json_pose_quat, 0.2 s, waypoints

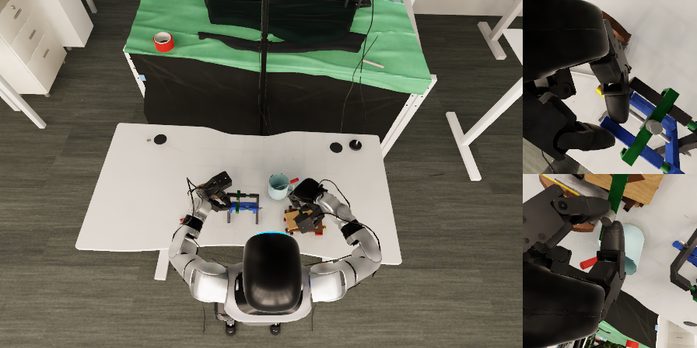R 300 -128 142, 1 0 -100, 55 84 1, 9, tips 4 75 128, 3 93 124, -44 44 62. L 310 129 112, -39 -63 -67, -86 0 51, 12, tips 18 -72 127, 17 -87 130, -33 -36 59. Camera -133 37 1129, 50 -3 -87, -1 -100 2
{"right": {"position": [0.300, -0.128, 0.142], "rotation": [0.006, 0.286, 0.958, 0.002], "gripper": 0.009, "thumb": [0.004, 0.075, 0.128], "index": [0.003, 0.093, 0.124], "middle": [-0.044, 0.044, 0.062]}, "left": {"position": [0.310, 0.129, 0.112], "rotation": [0.405, 0.704, -0.581, 0.055], "gripper": 0.012, "thumb": [0.018, -0.072, 0.127], "index": [0.017, -0.087, 0.130], "middle": [-0.033, -0.036, 0.059]}}

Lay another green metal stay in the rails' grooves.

{"right": {"position": [0.305, -0.093, 0.156], "rotation": [-0.004, 0.312, 0.950, 0.017], "gripper": 0.000}, "left": {"rotation": [0.406, 0.703, -0.581, 0.055], "gripper": 0.000, "index": [0.017, -0.088, 0.130]}}
